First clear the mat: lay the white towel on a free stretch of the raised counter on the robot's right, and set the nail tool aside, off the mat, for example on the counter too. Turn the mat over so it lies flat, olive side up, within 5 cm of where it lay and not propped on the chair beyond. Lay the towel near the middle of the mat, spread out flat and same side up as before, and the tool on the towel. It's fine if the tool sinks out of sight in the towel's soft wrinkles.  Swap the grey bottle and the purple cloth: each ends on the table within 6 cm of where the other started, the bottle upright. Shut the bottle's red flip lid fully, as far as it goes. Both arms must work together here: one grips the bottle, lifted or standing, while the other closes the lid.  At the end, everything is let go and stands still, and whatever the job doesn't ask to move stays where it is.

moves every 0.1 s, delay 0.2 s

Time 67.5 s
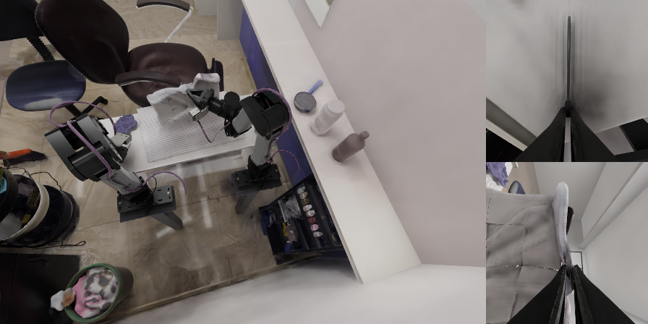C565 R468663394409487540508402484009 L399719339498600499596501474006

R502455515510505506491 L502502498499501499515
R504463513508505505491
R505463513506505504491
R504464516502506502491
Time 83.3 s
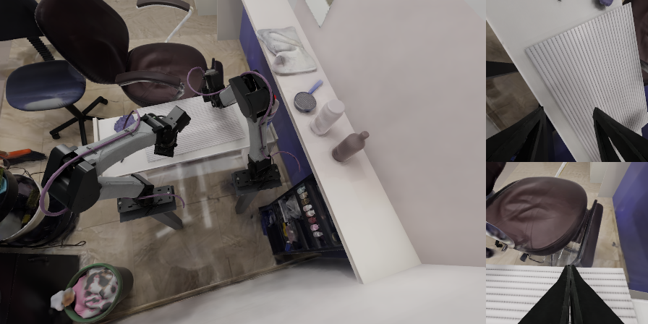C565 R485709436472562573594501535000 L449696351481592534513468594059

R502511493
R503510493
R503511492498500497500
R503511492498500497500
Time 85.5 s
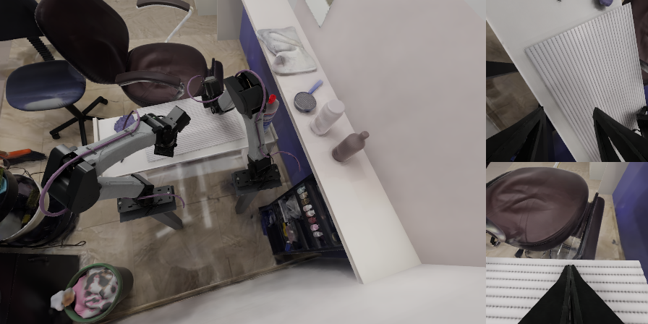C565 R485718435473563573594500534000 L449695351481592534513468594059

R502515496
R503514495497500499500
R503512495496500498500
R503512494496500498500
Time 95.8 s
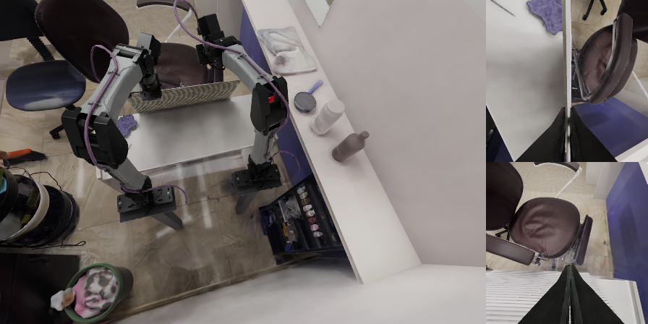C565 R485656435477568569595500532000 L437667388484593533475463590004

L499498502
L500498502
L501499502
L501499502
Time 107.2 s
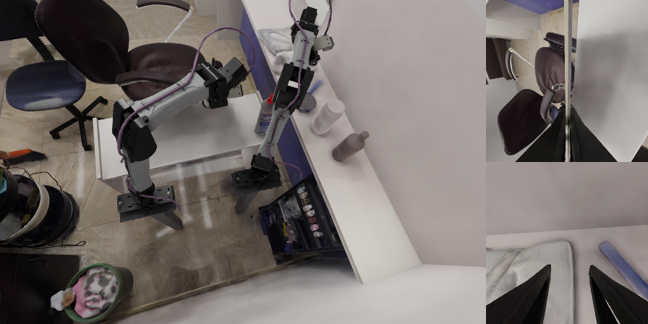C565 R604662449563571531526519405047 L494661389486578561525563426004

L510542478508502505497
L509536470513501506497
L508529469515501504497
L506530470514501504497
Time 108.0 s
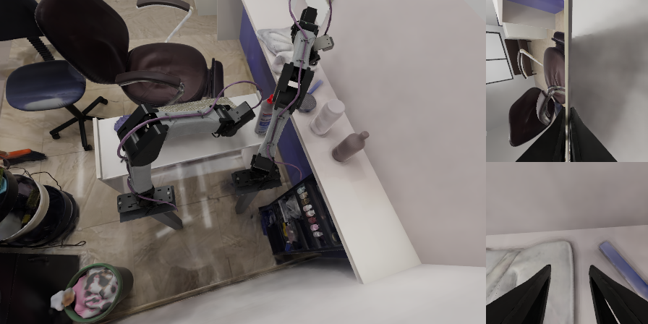C565 R604662449563571531526519405047 L500683382479562576517579441004

L501523484505501502497
L499523487503500502497
L499522490502500502497
L498523491502500503497
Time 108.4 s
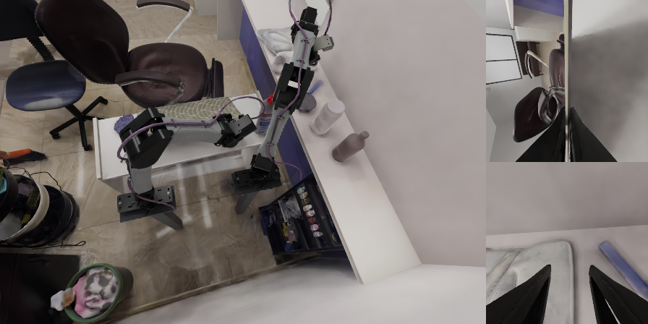C565 R604662449563571531526519405047 L501686378479554581515584448004

L497523492502499503497
L496523492501499503497
L496523492501499503497
L495521492
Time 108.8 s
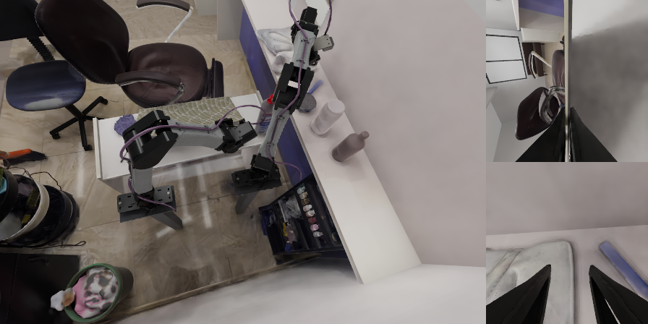C565 R604662449563571531526519405047 L502689377479550584514587452004

L495519493
L494517494
L494516495
L494516495
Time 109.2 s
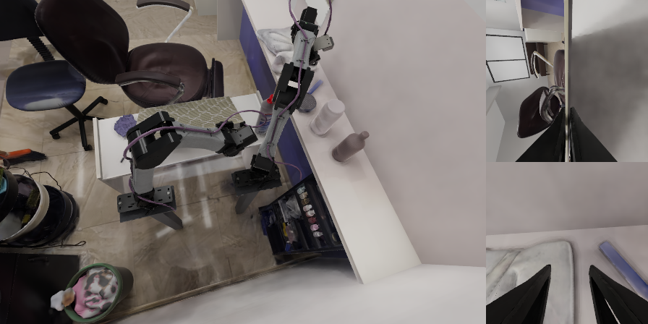C565 R604662449563571531526519405047 L503690376478547585513588455004

L494516495
L494515495497500501497
L494513496497500501497
L495511496496500501497
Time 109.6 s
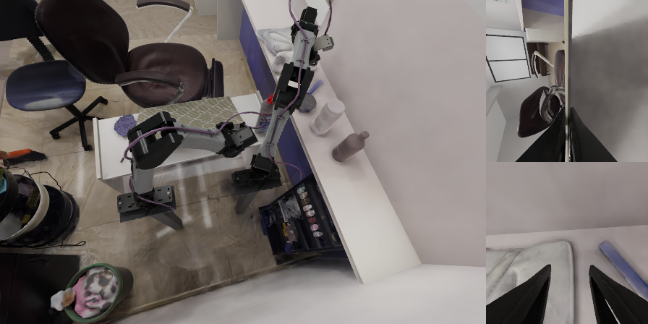C565 R604662449563571531526519405047 L503691376478546586513589456004

L496510497495500501497
L496509497496500501497
L496508498496500501497
L497508498496500501497
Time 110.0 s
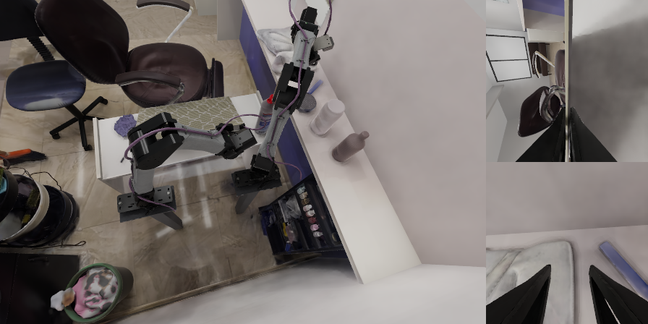C565 R604662449563571531526519405047 L503692375478545586513589457003

L497507498496500500497
L498506498497500500497
L498505499497500500497
L498505499
L499505499
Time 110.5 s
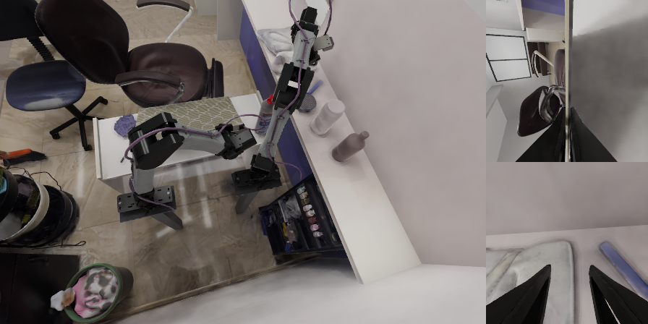C565 R604662449563571531526519405047 L502692375478546586513589456004

L499504499
L500504499
L500503499
L500503499
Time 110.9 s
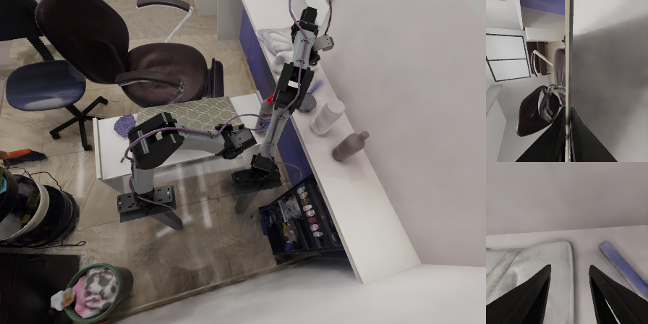C565 R604662449563571531526519405047 L502693375477546586513589456004

L500502500
L501502500
L501502500
hold
hold
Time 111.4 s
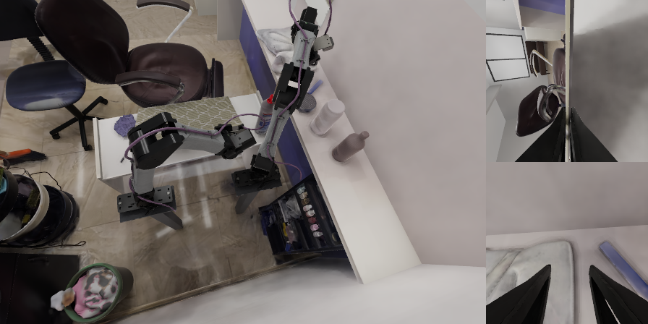C565 R604662449563571532526519405047 L501693375477547585513588455004

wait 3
L502508497495501499514
L503514494491501498512
L503516493488500497513
L505501498494499496500
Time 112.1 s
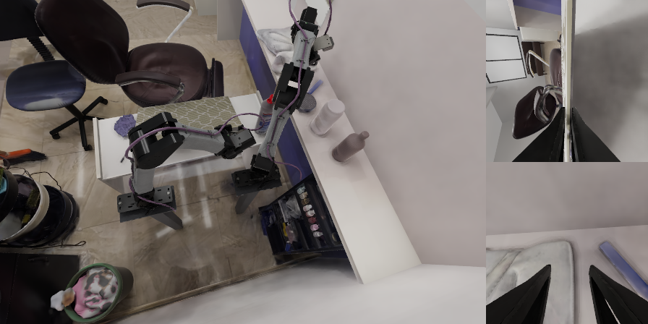C565 R604662449563571532526519405047 L501698373478554581514584447011

L508493502497499494506
L510491506498499494500
L512493508498499494506
L513495510498500494505
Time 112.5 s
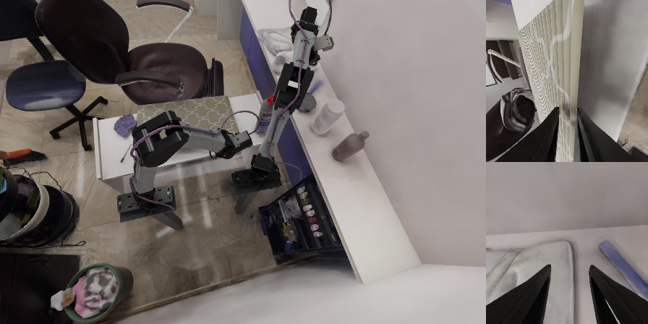C565 R604662449563571532526519405047 L500710367480574565517567428021

L515495511500500494506
L516495512501501494500
L518488507505502496500
L518487501507502497500
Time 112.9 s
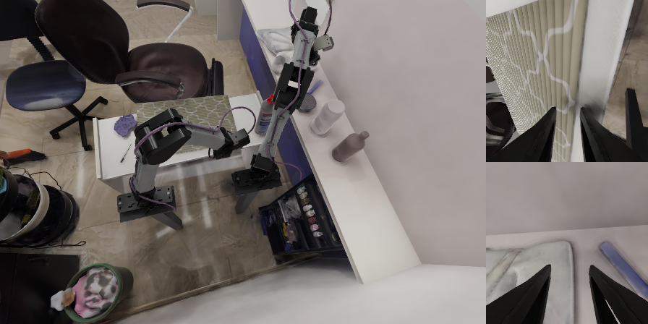C565 R604662449563571532526519405047 L499717363483585550522553418029

L520486493509503498500
L521485485509504499500
L520471485509504499500
L516457489509504500500
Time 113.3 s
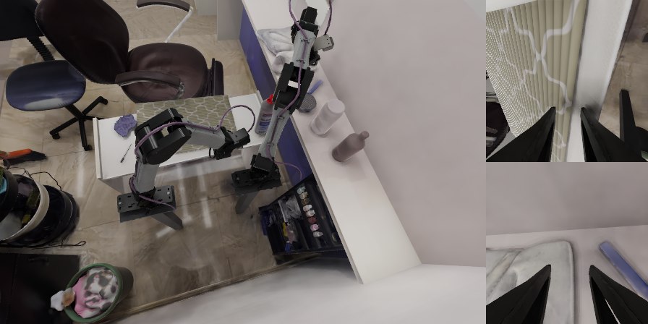C565 R604662449563571532526519405047 L501718362484586548526551418030

L499439505508500501500
L489419525511497500500
L493424531515498498500
L483437536514497499500
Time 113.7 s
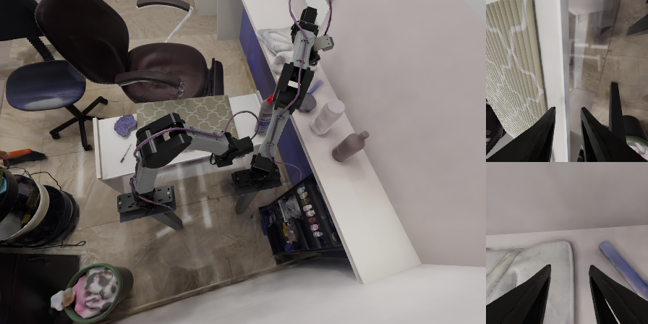C565 R604662449563571532526519405047 L501716352482590540524543413030

L475454534512498503500
L467460536510497504500
L474461535512499504500
L474459533513500503500
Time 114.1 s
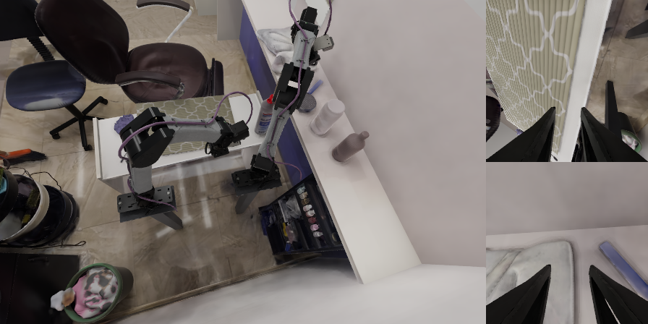C565 R604662449563571532526519405047 L496706356482592536533540414030

L471460532512500504500
L465460534511499504500
L469463532512500505500
L468464529511500506500
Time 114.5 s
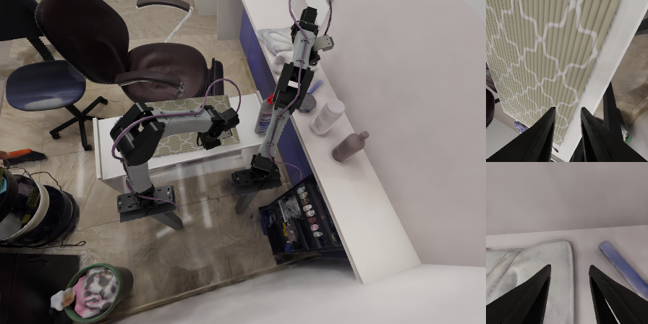C565 R604662449563571532526519405047 L485703362478593528542535416030

L465465527510501506500
L459464528510499506500
L464464528511500506500
L463466524511501506500
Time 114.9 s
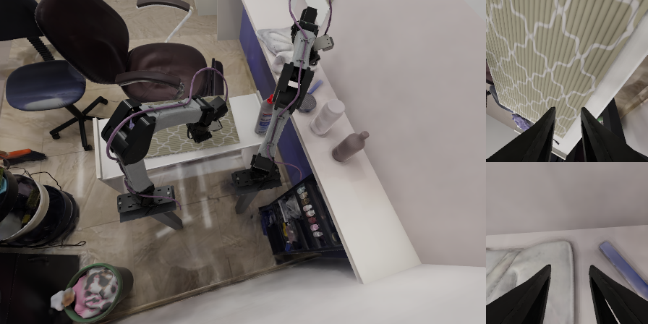C565 R604662449563571532526519405047 L475700366476595521549530418030

L461468521509501506500
L454467521509499506500
L460468520510501507500
L460470516509501508500
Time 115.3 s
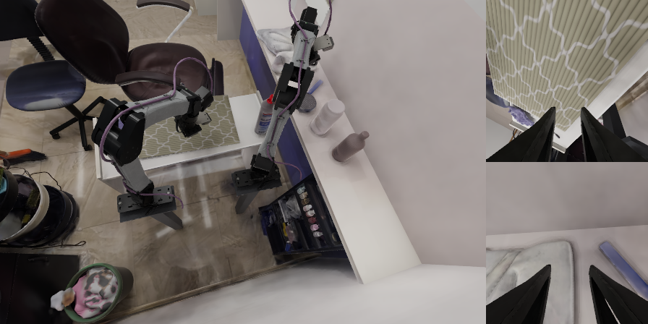C565 R604662449563571532526519405047 L466698368477596515556526421030

L457472513508501508500
L450473512507499507500
L456473513509500508500
L457474510508501508500
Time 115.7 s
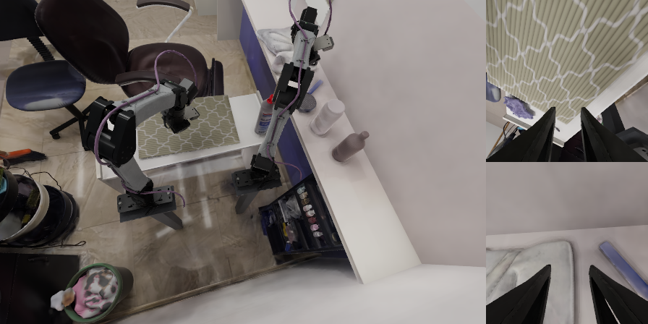C565 R604662449563571532526519405047 L453696368479597508565520427030

L456476507507501508500
L449477503506499507500
L455477505507501509500
L457478502507501509500
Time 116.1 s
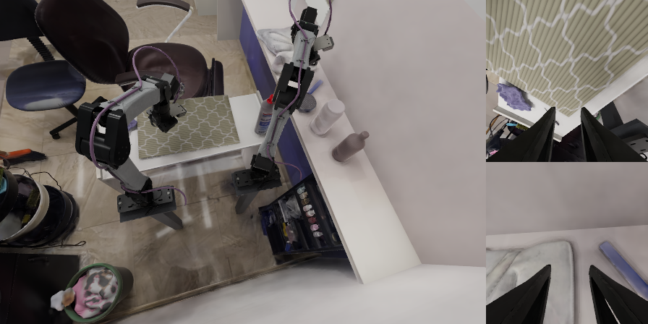C565 R604662449563571532526519405047 L442695367482598502573514433030

L456481499507501508500
L449482494506498507500
L455482498506500509500
L458483495506501509500
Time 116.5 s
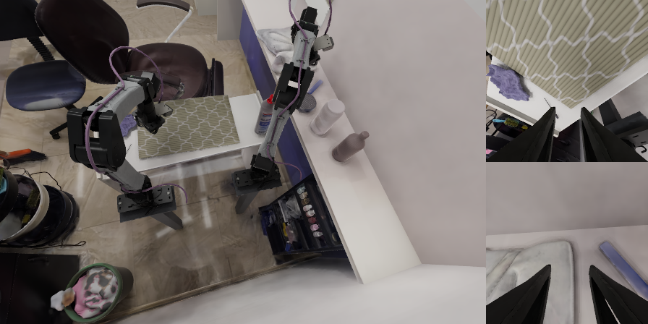C565 R604662449563571532526519405047 L431695363487599497580509441030

L458487491505501509500
L452489484505498508500
L457487491506500510500
L460488489506501509500
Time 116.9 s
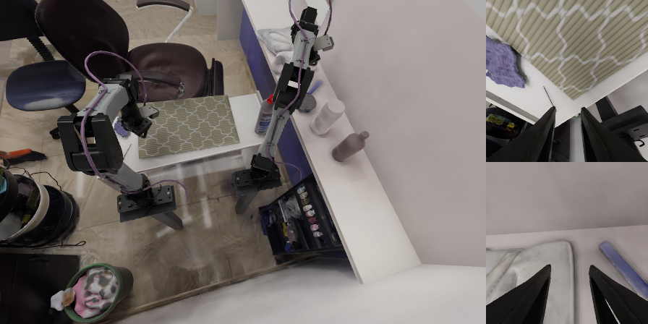C565 R604662449563571532526519405047 L421695357494600493587502451030

L460491485506500509500
L456494478505497508500
L461492486505500510500
L463495488505502510500
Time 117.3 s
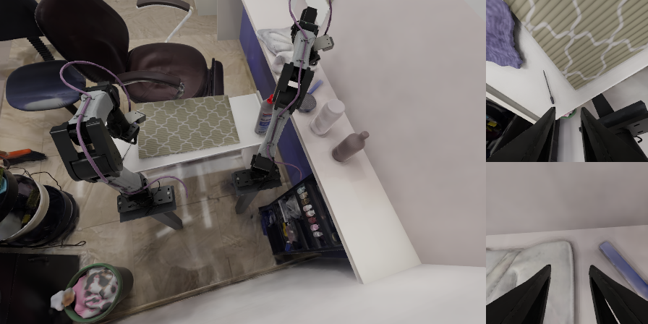C565 R604662449563571532526519405047 L414697350502600492593496463030

L465498487505502511500
L464500484505501511500
L465499486505502512500
L467496493505505514500
